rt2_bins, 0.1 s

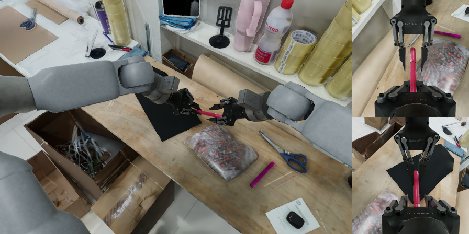R 532 34 168, 25 62 -74, 94 3 34, 37. L 532 72 168, 29 -61 -73, -94 -4 -35, 13. Camera 69 28 820, 53 15 -83, 28 -96 0

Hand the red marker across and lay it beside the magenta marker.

0 128 128 128 128 128 128 255 128 128 128 128 128 128 255
